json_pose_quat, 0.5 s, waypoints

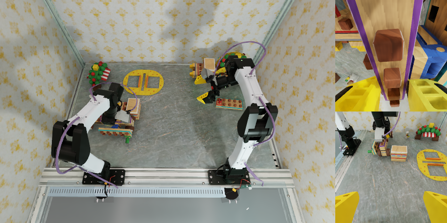R 339 -145 264, -5 89 -46, 100 4 -2, 86. L 271 293 102, 9 27 -96, -99 6 -8, 31. Camera -165 3 954, 49 -1 -87, 0 -100 1
{"right": {"position": [0.339, -0.145, 0.264], "rotation": [0.380, -0.593, -0.615, -0.354], "gripper": 0.086}, "left": {"position": [0.271, 0.293, 0.102], "rotation": [0.130, -0.682, 0.716, 0.067], "gripper": 0.031}}

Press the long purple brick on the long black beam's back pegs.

{"right": {"rotation": [0.380, -0.594, -0.614, -0.354]}, "left": {"position": [0.243, 0.296, 0.099], "rotation": [0.088, -0.676, 0.722, 0.115], "gripper": 0.000}}
